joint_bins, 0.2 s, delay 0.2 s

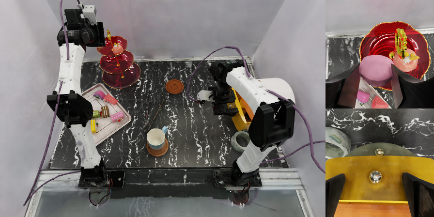R joints 16 100 87 -81 8 -76, 299 -285 148, -4 -17 -99, 100 2 -4, 94. L joints 4 125 140 -46 7 3, 581 322 305, 86 -6 -51, -6 -100 1, 45. Camera -125 9 848, 51 2 -86, 0 -100 -2

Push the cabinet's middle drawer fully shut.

126 128 129 127 128 125 255 128 128 129 128 128 127 0
